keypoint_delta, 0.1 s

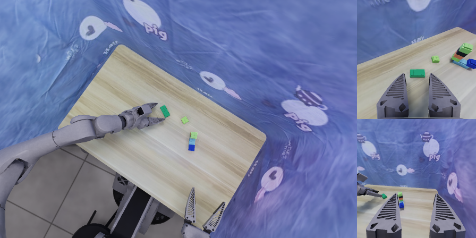R 117 758 -210, 39 34 86, 91 2 -42, 119. L -98 950 155, 55 78 29, 46 1 -89, 80. Camera 1012, 0 99 13, 100 0 0

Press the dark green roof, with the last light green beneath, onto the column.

L499501499503500497498501504
